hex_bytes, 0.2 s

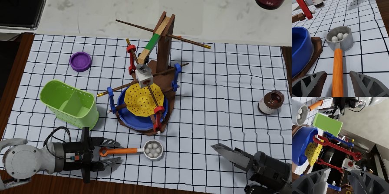R 178 641 163, -90 2 43, -18 -93 -32, 30. L -86 769 180, 84 50 19, 4 30 -95, 31. Camera 806, 0 91 42, 100 0 0

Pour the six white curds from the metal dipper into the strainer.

8008008008008008009DD7FB803826800800800989
